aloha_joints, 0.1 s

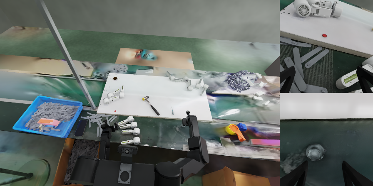R joints -38 43 29 -55 -48 6 76, 501 -479 16, 14 -3 -99, 0 -100 3, 55. L joints -5 1 6 105 15 2 -34, 438 227 56, 92 -2 -38, 10 -96 28, 99. Camera -66 -61 1167, 62 4 -78, 8 -100 2
[-0.080, 0.018, 0.107, 1.830, 0.269, 0.036, -0.585, 0.99, -0.658, 0.746, 0.497, -0.952, -0.837, 0.101, 1.320, 0.55]

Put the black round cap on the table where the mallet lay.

[-0.081, 0.016, 0.109, 1.823, 0.271, 0.033, -0.579, 0.99, -0.656, 0.725, 0.500, -0.956, -0.835, 0.097, 1.317, 0.56]
